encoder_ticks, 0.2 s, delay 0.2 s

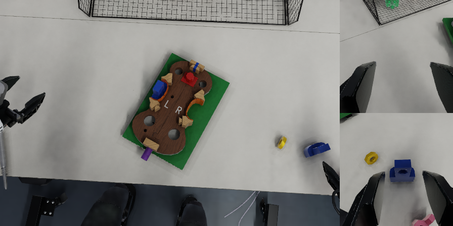R joints -40 -87 83 41 100 -26 60, 284 -350 87, 72 47 -51, 54 -84 -1, 43. L joints 13 67 43 -20 -60 53 -27, 285 277 160, 81 -30 -51, -34 -94 1, 59. Camera 144 -33 823, 22 5 -97, 21 -98 0
1592,1061,2988,2511,3182,1750,2733,43,2192,2809,2537,1823,1361,2647,1738,59

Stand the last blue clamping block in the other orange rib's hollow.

1632,1060,2904,2504,3138,1771,2724,42,2221,2829,2577,1883,1399,2620,1660,59
